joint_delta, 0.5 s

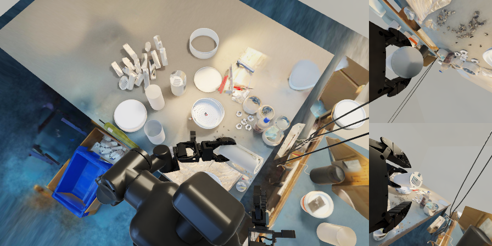R joints 56 -28 -5 -128 -77 5 24, 289 -176 238, 85 52 -8, 17 -42 -89, 105. L joints 21 15 -12 -105 130 32 13, 362 -2 191, 66 -75 -11, 49 32 81, 81. Camera 60 57 1280, 23 18 -96, 60 -80 0

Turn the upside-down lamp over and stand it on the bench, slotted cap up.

R470509524500512504475499 L480516430511511445452482
